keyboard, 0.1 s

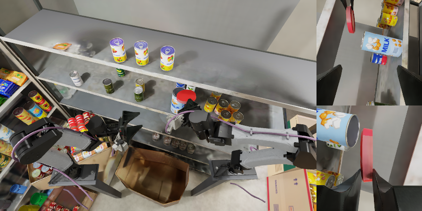R 147 639 441, -35 28 89, -14 -96 25, 16. L -93 712 381, 99 -3 11, 6 97 -25, 87. Camera 1199, 0 83 55, 100 0 0

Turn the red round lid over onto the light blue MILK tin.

R> a2 f3 w10 x16
